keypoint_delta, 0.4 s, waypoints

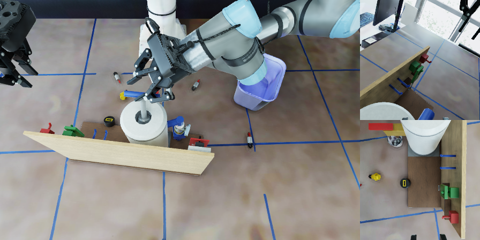R -342 387 284, 0 100 0, -11 0 -99, 32. L -101 441 290, -78 60 -16, -42 -32 85, 46. Camera 817, 3 91 42, 100 -4 0

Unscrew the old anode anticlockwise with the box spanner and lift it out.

R500500500500500505499500496 L499501486502503503498503512
